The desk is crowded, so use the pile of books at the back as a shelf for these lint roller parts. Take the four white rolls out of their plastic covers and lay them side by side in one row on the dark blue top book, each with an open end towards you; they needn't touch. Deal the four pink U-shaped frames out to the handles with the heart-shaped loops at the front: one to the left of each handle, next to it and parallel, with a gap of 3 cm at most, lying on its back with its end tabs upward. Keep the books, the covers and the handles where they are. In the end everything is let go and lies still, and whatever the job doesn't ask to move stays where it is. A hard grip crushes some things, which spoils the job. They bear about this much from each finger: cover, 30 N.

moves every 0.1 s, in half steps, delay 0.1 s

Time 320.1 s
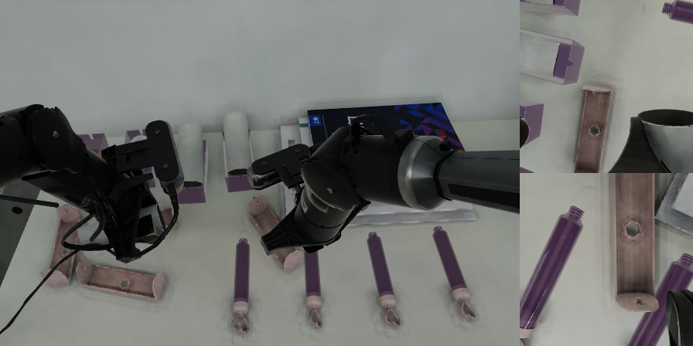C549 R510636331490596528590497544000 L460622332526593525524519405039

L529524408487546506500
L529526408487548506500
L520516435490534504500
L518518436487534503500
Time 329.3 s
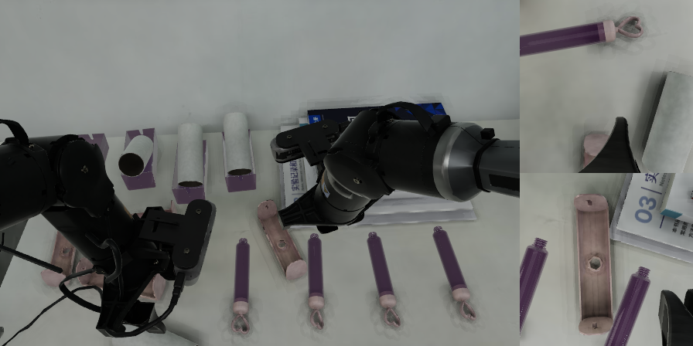C549 R517629335494592537595494531008 L466625308522598495483498401058

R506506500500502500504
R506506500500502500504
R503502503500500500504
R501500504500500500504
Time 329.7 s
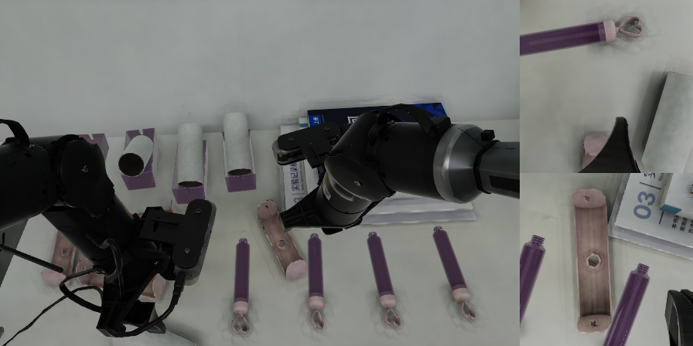C549 R517629335494593537595494530000 L466625308522598495484498401058

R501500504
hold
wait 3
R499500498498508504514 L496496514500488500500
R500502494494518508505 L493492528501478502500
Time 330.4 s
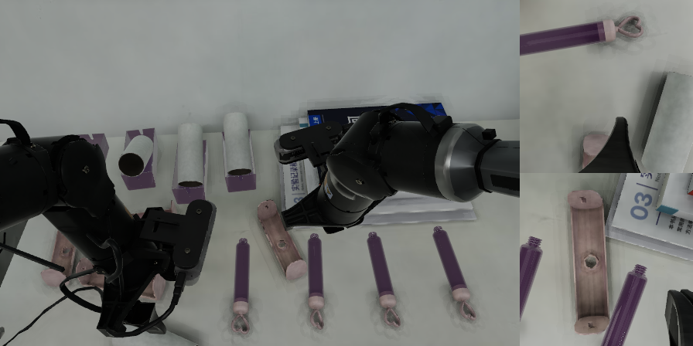C549 R518629335494593537595494530002 L466625308521598494484498401058

R503504492486530512515 L490492543503466503500
R504506489482540516513 L485492553502458506500
R505510485479544516510 L481494557502452506500
R507514481476546515500 L479494561504450507500
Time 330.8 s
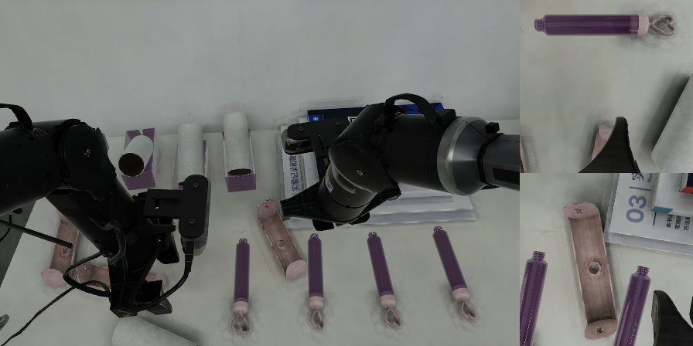C549 R517629335493594534599502516019 L466624314521598499503498400058

R507512481475546514500 L478494562505450506500
R504510480474546515500 L476492564505452506500
R503510479474546515500 L475492562505452503500
R500510479474546515500 L475492562505452503500
